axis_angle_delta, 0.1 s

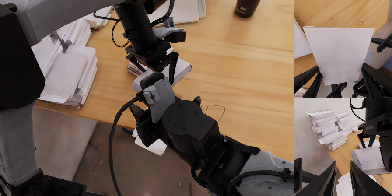R 228 98 142, 53 78 -32, 78 -60 -16, 34. L 326 73 116, -26 -34 -90, -51 -75 43, 86. Camera 40 -10 558, 43 19 -88, 23 -97 -10

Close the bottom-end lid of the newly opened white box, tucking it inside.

right position: -0.5 0.0 -1.2; rotation: -0.54 -0.82 0.19 9.6; gripper: 3.3
left position: 0.0 0.0 0.0; rotation: 0.60 -0.10 -0.79 0.1; gripper: 8.3
